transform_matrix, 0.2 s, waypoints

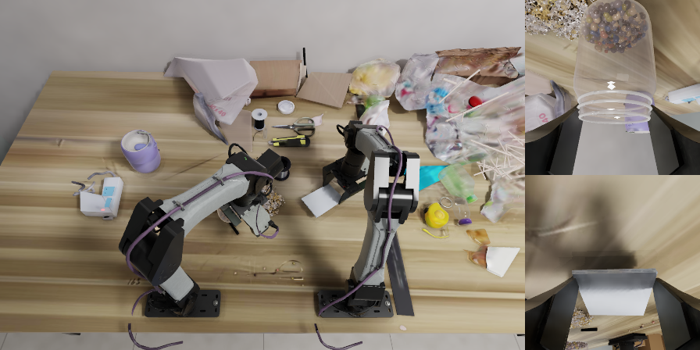R 345 -218 34, -10 3 -99, -85 -52 7, 77. L 270 119 145, 23 23 -95, -68 74 1, 66. Camera -165 36 926, 54 -2 -84, 0 -100 2
right matrix: 0.515 -0.851 -0.099 0.345 -0.854 -0.520 0.028 -0.218 -0.076 0.070 -0.995 0.034; gripper: 0.077
left matrix: -0.699 -0.677 0.231 0.270 -0.637 0.736 0.230 0.119 -0.325 0.014 -0.945 0.145; gripper: 0.066

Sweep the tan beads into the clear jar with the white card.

right matrix: 0.569 -0.822 -0.030 0.318 -0.821 -0.570 0.025 -0.188 -0.038 0.010 -0.999 0.054; gripper: 0.060
left matrix: -0.717 -0.648 0.258 0.207 -0.608 0.762 0.222 0.106 -0.341 0.002 -0.940 0.153; gripper: 0.050
